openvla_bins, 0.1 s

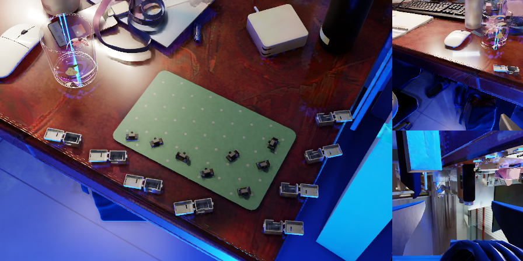R 288 120 649, 0 -70 72, -100 -4 -5, 88. L -309 105 637, 0 -71 70, 100 4 5, 87. Camera 704, 3 -52 -85

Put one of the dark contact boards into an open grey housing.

126 127 128 127 124 117 255 137 125 130 125 127 126 254
